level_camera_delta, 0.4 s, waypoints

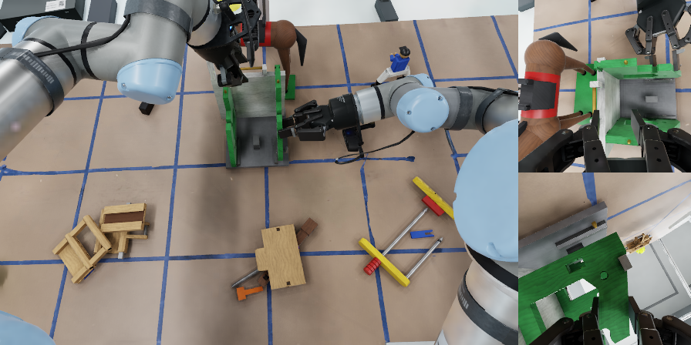R 21 672 408, -96 24 -13, 2 -43 -90, 35. L -66 552 482, 29 92 26, 3 26 -97, 39. Camera 791, -5 91 40, 100 5 0

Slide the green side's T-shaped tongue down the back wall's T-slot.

R500507499500500500465 L500500500500500500501
